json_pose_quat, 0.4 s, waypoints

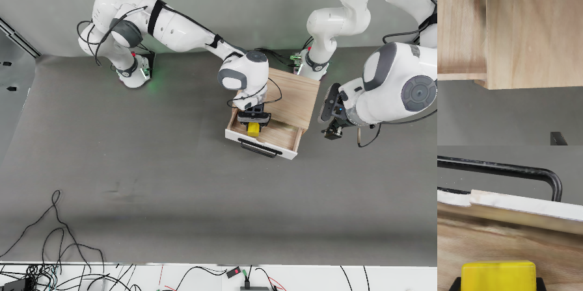R 421 154 159, 32 5 -95, -16 -98 -10, 52. L 474 402 335, -31 -5 -95, -90 34 28, 83. Camera 823 27 1040, -34 -4 -94, 0 100 -4
{"right": {"position": [0.421, 0.154, 0.159], "rotation": [0.038, -0.983, 0.088, -0.158], "gripper": 0.052}, "left": {"position": [0.474, 0.402, 0.335], "rotation": [0.143, 0.571, -0.805, -0.073], "gripper": 0.083}}

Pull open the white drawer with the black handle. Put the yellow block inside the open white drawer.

{"right": {"position": [0.423, 0.153, 0.155], "rotation": [0.037, -0.983, 0.088, -0.159], "gripper": 0.068}, "left": {"position": [0.476, 0.401, 0.334], "rotation": [0.144, 0.571, -0.805, -0.074]}}
